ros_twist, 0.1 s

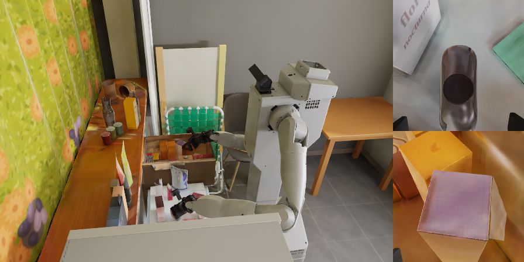R 475 -278 166, 67 -46 -58, -56 -83 1, 83. L 583 233 101, 29 -52 -81, -87 -50 1, 67. Base. Head 0 41. Camera 635 1319 1373, -12 -82 -56, -99 14 0

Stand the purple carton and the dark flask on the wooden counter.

right_twist: {linear: {x: 0.047, y: -0.026, z: -0.042}, angular: {x: 0.00, y: 0.02, z: 0.02}}
right_gripper: {position: 0.083}
left_twist: {linear: {x: 0.019, y: -0.046, z: -0.066}, angular: {x: 0.00, y: 0.00, z: 0.00}}
left_gripper: {position: 0.067}
cmd_vel: {linear: {x: 0.000, y: 0.000}, angular: {z: 0.00}}
head: {pan: 0.00, tilt: 0.00}
